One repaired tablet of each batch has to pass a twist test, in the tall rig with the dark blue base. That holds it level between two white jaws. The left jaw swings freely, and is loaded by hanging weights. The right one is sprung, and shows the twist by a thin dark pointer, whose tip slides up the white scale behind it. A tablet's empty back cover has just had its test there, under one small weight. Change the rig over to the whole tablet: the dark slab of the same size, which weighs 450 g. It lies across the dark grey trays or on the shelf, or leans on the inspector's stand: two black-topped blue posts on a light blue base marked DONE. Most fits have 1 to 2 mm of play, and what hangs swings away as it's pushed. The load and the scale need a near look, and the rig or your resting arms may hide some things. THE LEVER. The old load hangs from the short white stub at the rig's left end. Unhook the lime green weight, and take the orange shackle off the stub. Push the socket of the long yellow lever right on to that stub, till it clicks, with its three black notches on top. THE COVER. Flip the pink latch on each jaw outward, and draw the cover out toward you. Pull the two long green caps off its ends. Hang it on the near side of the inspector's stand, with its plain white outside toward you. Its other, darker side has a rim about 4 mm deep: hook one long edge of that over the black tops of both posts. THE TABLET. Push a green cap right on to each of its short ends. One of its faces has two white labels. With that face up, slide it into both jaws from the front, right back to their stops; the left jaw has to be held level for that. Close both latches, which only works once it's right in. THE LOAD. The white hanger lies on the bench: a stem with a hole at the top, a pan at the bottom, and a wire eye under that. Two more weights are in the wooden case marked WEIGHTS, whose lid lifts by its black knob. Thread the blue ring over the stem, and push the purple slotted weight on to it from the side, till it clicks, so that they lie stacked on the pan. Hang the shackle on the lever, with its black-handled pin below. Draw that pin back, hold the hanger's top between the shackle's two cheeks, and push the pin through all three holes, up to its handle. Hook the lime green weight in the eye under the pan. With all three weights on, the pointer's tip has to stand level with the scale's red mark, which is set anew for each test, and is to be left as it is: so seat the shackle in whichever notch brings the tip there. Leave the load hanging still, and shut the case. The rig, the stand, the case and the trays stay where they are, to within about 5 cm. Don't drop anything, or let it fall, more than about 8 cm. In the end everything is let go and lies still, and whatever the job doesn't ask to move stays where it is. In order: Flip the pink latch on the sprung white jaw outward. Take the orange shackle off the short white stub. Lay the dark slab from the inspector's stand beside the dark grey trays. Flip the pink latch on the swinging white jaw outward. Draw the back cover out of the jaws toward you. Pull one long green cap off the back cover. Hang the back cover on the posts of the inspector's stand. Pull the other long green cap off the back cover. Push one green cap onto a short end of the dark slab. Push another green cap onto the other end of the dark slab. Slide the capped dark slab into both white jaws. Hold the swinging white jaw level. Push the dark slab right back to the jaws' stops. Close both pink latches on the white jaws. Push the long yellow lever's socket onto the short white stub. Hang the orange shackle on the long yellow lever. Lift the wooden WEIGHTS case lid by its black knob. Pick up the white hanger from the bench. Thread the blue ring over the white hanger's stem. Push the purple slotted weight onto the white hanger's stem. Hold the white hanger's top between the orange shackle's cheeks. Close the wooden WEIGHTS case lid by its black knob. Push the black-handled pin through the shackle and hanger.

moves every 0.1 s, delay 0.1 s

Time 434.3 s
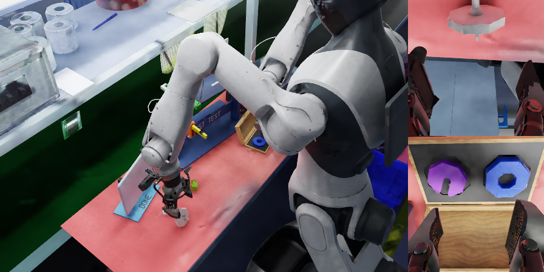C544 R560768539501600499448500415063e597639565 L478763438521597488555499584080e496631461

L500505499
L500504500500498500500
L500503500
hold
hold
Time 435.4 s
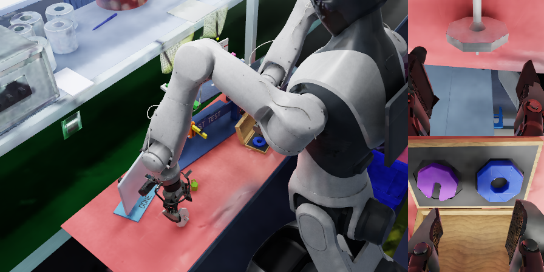C544 R559771537501600499448500415063e594642565 L478769438521597488552500585080e493636461

R493510489 L500515500
R494507491500499500500 L500512500
R496508493 L500512500
R497510495 L500514500
R498511495 L500515500
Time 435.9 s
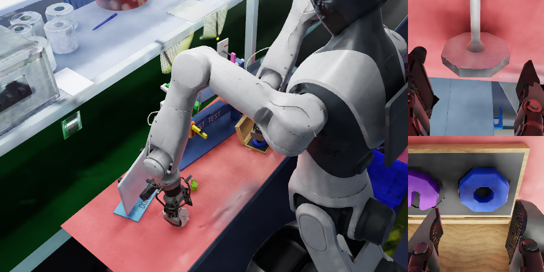C544 R556775533501600499449500414063e590647563 L478776438521597488552500585080e492642461

R498511496 L500515500
R498512496 L500516500
R498508497 L501511500e495508494
R499507498 L501504499500500500472e496502495
R499508500 L500500501500500500472
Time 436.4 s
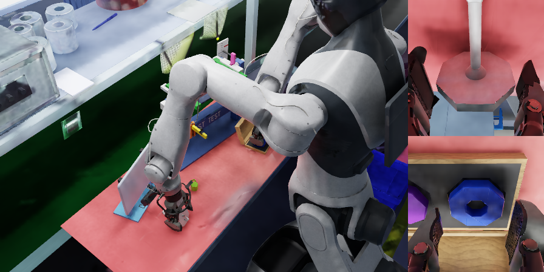C544 R556780531501600499449500414063e588651562 L478782437521597487552500586075e490647460

R500506500501499500473 L499500501500500500483
R500503499501499500473 L499500501500500500485
R500501500500499500483 L499500501500500500485
R500500500500500500488 L500500500500500500485
R500500500500500500488
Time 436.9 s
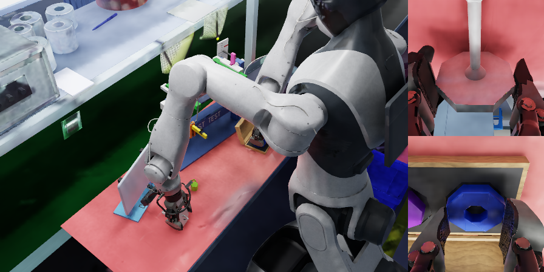C544 R555782531501600500449500414049e587653562 L478782438521597487552500586068e490647460

R500500500500500500488
L501494501
L502488501501501500490
L501485501502501501490
L501485500
L502484500502501501490
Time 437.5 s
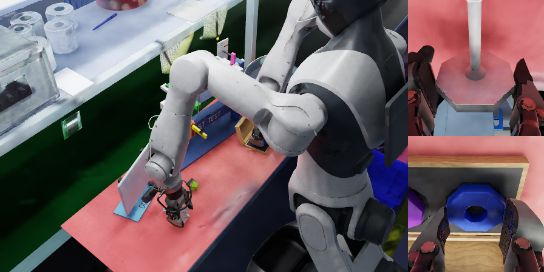C544 R555782531501600499449500414049e587653562 L479778438521597489552499585068e491643460

L501484501
L501485500501501501490
R500494500 L501491503503502502490
R500488500 L502497505504502503490
R499484500 L503499506504502502490
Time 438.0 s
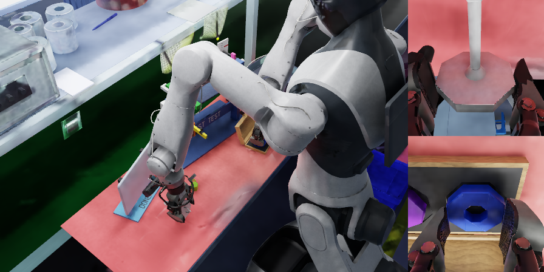C544 R556781531501600500450500414049e587652562 L480772439518598493554496584068e492637460

R498483500 L504499507504502502490e499494496
R498483499 L503499507504502502490e499494495
R498483499 L505499507505501502490
R497483500 L504499507505502502490
R497488500 L504499504503501501490
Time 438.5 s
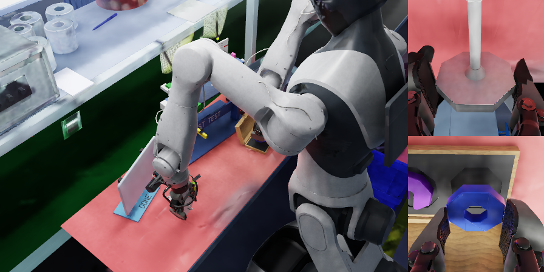C544 R556773531501600500450500414049e589646562 L482772443514599500557492582068e493635459

R496489498500499500490 L502499505503501501490
R495487495500498500490 L503499507504502502490
R493485494500497500490 L504499508504502502490
R493485494500496500490 L505499508504502502490
R492486494501496500490 L504499508505502502490
